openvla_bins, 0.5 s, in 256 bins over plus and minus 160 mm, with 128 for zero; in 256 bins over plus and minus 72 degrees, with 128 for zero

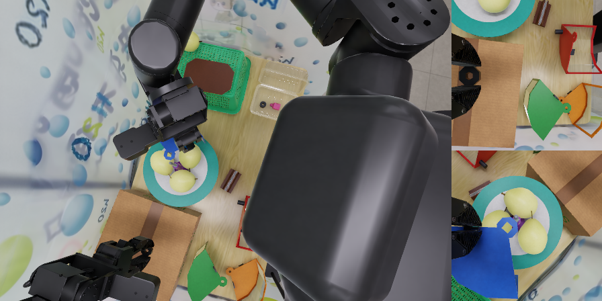R -112 -17 638, -13 23 97, -49 -86 14, 5. L -205 258 605, 20 20 96, -23 96 -15, 25. Camera 973, 0 -16 -99

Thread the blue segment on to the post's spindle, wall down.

128 139 131 128 128 127 0 128 128 128 128 128 128 0
